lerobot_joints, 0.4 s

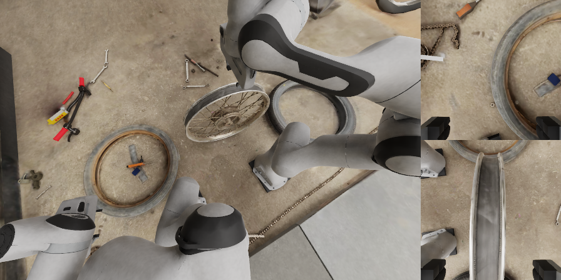R joints 34 -39 -8 -126 -5 87 -9, 312 -136 534, 0 0 -100, 99 -14 0, 76. L joints 46 -41 23 -159 17 118 31, 112 565 302, -1 -3 -100, 94 -35 0, 78. Camera -20 132 961, 33 -16 -93, -47 -88 -1
{"right_j1.pos": 34.2, "right_j2.pos": -39.2, "right_j3.pos": -8.0, "right_j4.pos": -126.0, "right_j5.pos": -5.2, "right_j6.pos": 87.2, "right_j7.pos": -9.4, "right_grip.pos": 98, "left_j1.pos": 45.7, "left_j2.pos": -40.6, "left_j3.pos": 23.3, "left_j4.pos": -158.8, "left_j5.pos": 17.1, "left_j6.pos": 117.9, "left_j7.pos": 31.1, "left_grip.pos": 100}

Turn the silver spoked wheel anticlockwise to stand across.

{"right_j1.pos": 34.1, "right_j2.pos": -39.0, "right_j3.pos": -7.7, "right_j4.pos": -125.7, "right_j5.pos": -4.6, "right_j6.pos": 87.1, "right_j7.pos": -9.3, "right_grip.pos": 100, "left_j1.pos": 45.7, "left_j2.pos": -40.6, "left_j3.pos": 23.3, "left_j4.pos": -158.8, "left_j5.pos": 17.1, "left_j6.pos": 117.9, "left_j7.pos": 31.1, "left_grip.pos": 100}
